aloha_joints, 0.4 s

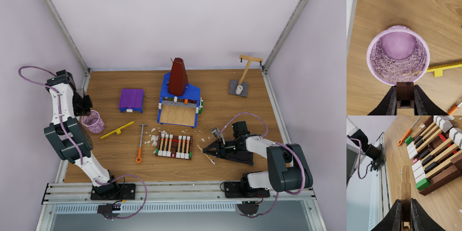R joints 7 79 23 -21 -72 -29, 164 -125 90, -4 95 -31, 67 -20 -71, 9. L joints 23 106 98 -78 2 1, 335 437 160, 8 -2 -100, 37 -93 4, 16. Camera -146 26 968, 50 0 -87, -1 -100 -1
[0.397, 1.852, 1.717, -1.369, 0.043, 0.015, 0.18, 0.120, 1.386, 0.398, -0.368, -1.250, -0.503, 0.10]

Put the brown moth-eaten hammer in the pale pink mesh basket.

[0.395, 1.848, 1.718, -1.353, -0.003, -0.006, 0.00, 0.120, 1.386, 0.398, -0.368, -1.250, -0.503, 0.00]
